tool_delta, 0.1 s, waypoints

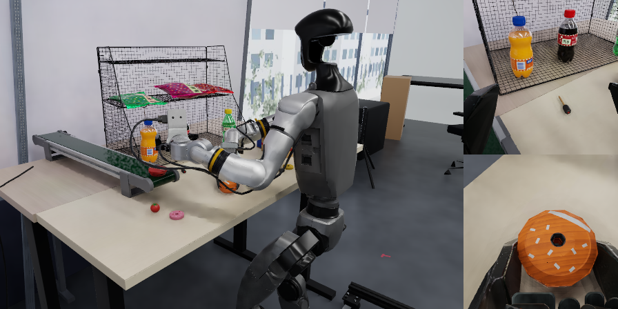R -6 422 973, -7 63 -77, -100 -1 9, 50. L -165 279 989, -28 8 96, 96 1 28, 82. Camera 443, 0 32 95, 100 -1 0

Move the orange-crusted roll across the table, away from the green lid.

R500498501501500500457 L500500500500499499500
